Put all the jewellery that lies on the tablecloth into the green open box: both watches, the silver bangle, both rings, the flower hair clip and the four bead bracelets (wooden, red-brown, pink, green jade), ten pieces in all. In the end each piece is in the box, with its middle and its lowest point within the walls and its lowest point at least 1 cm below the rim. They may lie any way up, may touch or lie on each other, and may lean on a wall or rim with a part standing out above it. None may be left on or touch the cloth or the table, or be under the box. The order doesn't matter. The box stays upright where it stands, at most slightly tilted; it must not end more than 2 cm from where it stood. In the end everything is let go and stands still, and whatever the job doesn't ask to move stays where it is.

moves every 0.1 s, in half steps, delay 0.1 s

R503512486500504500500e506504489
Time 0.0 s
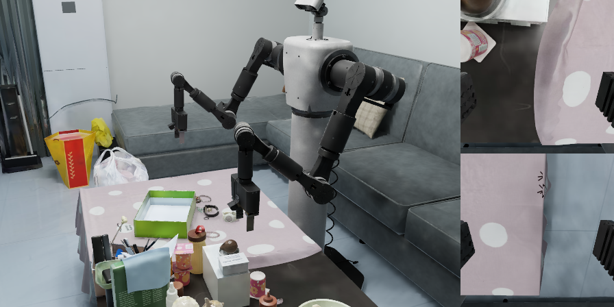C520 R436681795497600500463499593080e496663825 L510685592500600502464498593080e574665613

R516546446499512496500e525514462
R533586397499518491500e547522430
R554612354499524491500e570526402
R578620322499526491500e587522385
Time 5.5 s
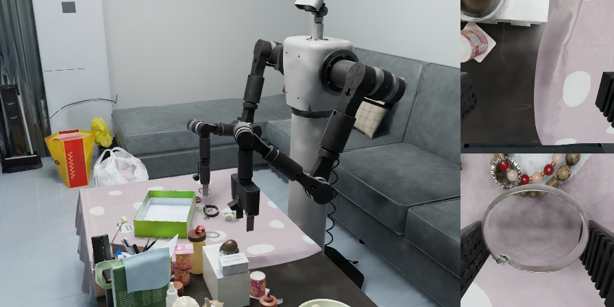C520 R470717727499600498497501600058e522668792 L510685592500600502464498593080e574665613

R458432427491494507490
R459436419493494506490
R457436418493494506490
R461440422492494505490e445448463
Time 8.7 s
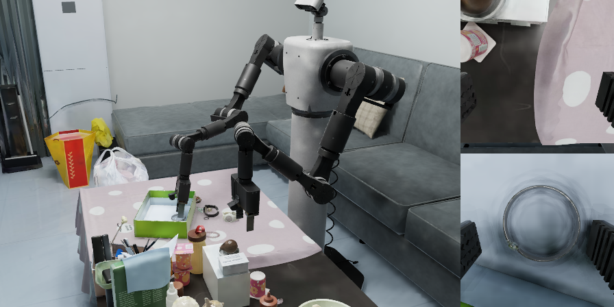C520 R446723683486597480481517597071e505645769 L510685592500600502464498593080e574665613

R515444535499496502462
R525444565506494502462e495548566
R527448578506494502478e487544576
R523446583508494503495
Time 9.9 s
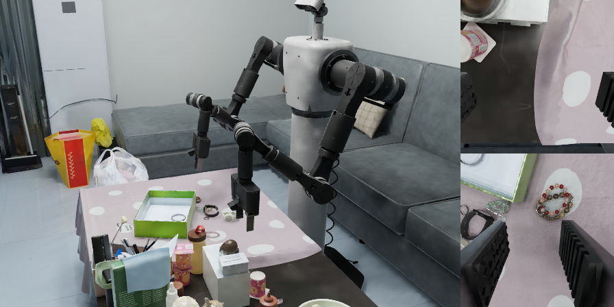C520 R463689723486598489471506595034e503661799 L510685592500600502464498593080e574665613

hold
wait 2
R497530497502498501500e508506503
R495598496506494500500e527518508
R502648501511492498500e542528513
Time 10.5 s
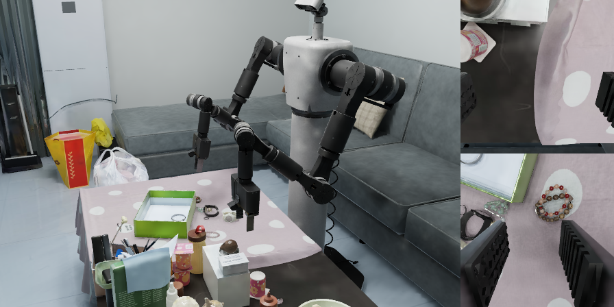C520 R462694723486598489469506595034e504662800 L510685592500600502464498593080e574665613

R512626509511494498500e537522509
R512558509505498498500e519510507
R508514503
hold
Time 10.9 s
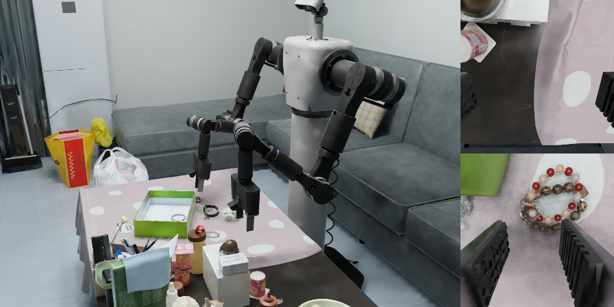C520 R463715725487599495466500594034e510666802 L510685592500600502464498593080e574665613

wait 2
R501512498e507502498
R501536498e520508497
R502542501e522510497
R506522502e513506500
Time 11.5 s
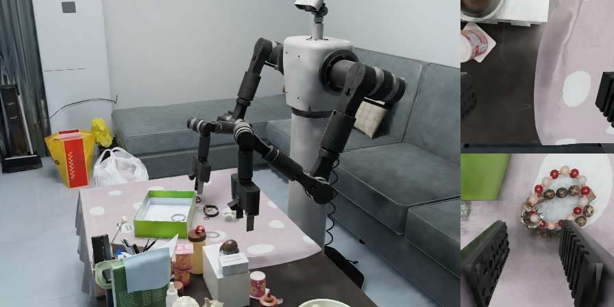C520 R463718724486599494466501594034e512667802 L510685592500600502464498593080e574665613

R502504501
hold
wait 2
R501506496501508496500
R500512494503518492500
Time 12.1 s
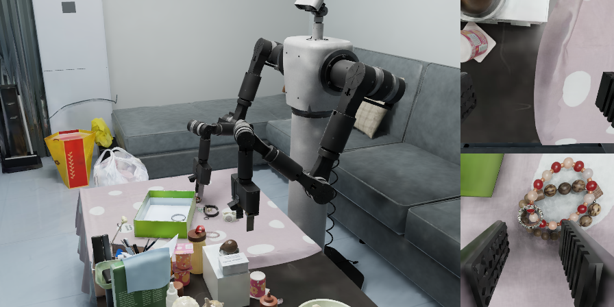C520 R463720724487599495466501594034e513667801 L510685592500600502464498593080e574665613

R500518494501512496500
R501524496
R500526500
R502518501
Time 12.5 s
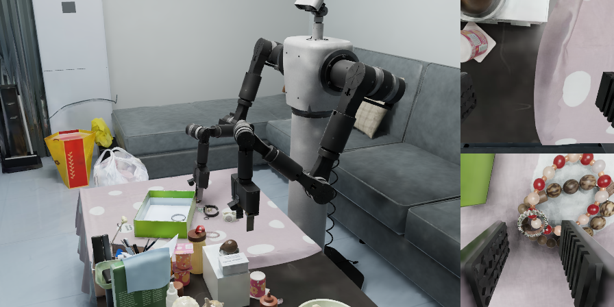C520 R463724723489599497473500596034e514667799 L510685592500600502464498593080e574665613

R501508503
R500504500500500500474
R500502500500500500474
R500500500500500500489
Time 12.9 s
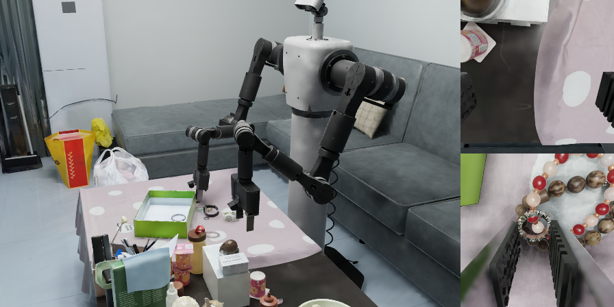C520 R463727723489599497473500596020e514667799 L510685592500600502464498593080e574665613

R500500500500500500489
R500500500500500500489
R500480500
R500462500
R496438494498508499490
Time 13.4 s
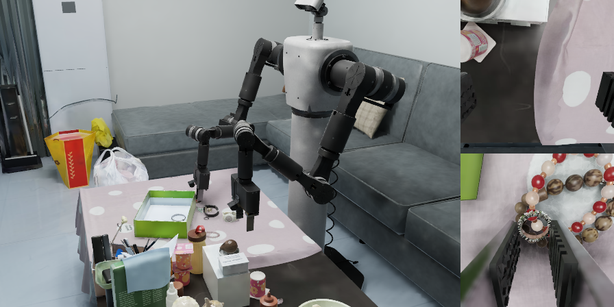C520 R464726724490599497473500596020e514667799 L510685592500600502464498593080e574665613

R495420492497518497490
R484422469496518499490
R475430446496518499490
R473440439494518498490
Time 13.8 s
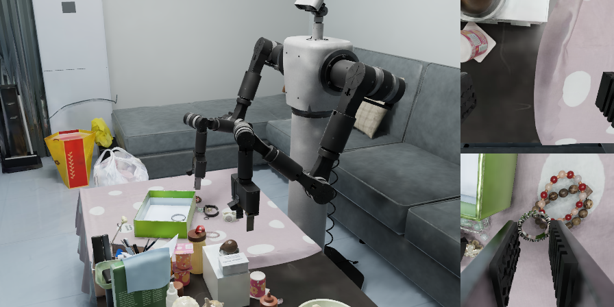C520 R461710720491600497485502599020e511663792 L510685592500600502464498593080e574665613

R476450444494518498490e468458454
R486470469496510499490e473474480
R493488491
hold
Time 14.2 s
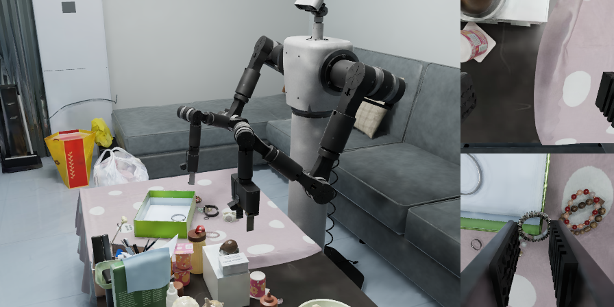C520 R457701712491600495495505600020e506657784 L510685592500600502464498593080e574665613

hold
R495506496500502500490e499496496
R481522482498508499490e497488484
R468538465499514497490e495478468
R465552455499518497490e492468457
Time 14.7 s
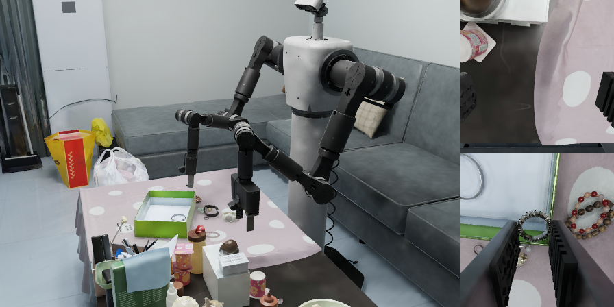C520 R456704710492600494497505600020e506656783 L510685592500600502464498593080e574665613

R472558449497520497490e494466453
R482562451496518494490e496464454
R495556456498514495490e496466458
R507544464498510495490e498470465
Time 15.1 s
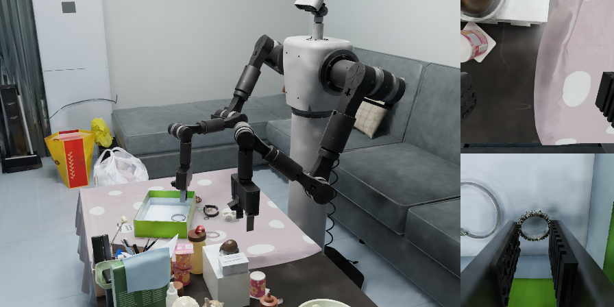C520 R448718699493600493513508599020e505649773 L510685592500600502464498593080e574665613

R509526476e499482478
R505510491e499492491
hold
hold
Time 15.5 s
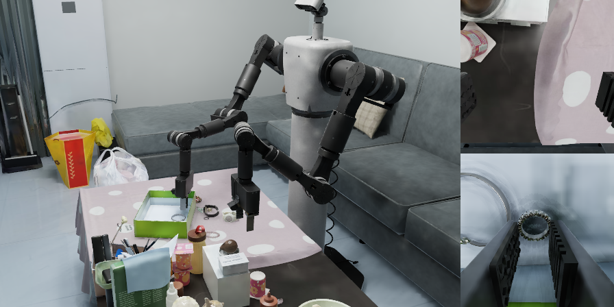C520 R449723695495600492517508598020e505645769 L510685592500600502464498593080e574665613

hold
hold
R500498500500500500514
R498500499500500500513
R498500499500500500505
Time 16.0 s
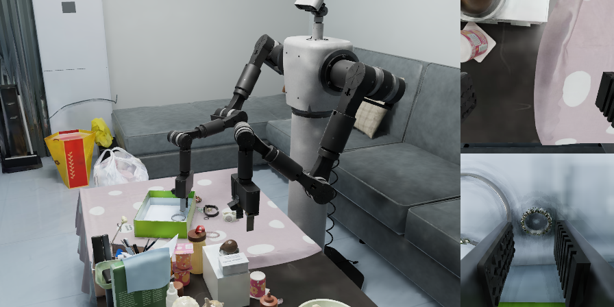C520 R449723695495600492517508598030e505645769 L510685592500600502464498593080e574665613

hold
hold
hold
R500474500
R499448502
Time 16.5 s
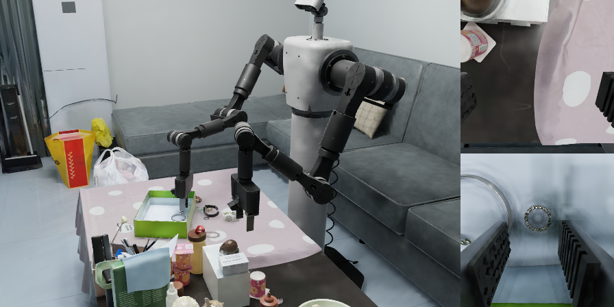C520 R449722695495600493517508598032e504645770 L510685592500600502464498593080e574665613

R500434528502486505513
R507426556504472508513e482538566
R509434576504470508500e475544587
R506446589505468510500
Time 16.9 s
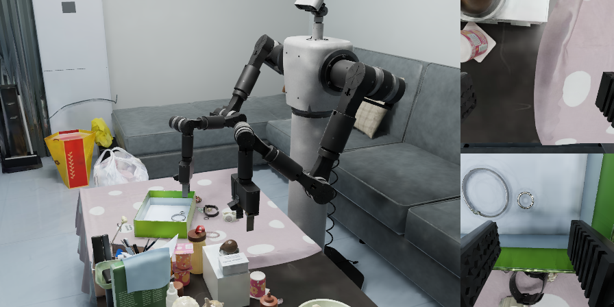C520 R451709700495600493506507600045e504649775 L510685592500600502464498593080e574665613

R507450592505468510521
R508448595505468508521
R505454585505470508506
R502458575505470510500
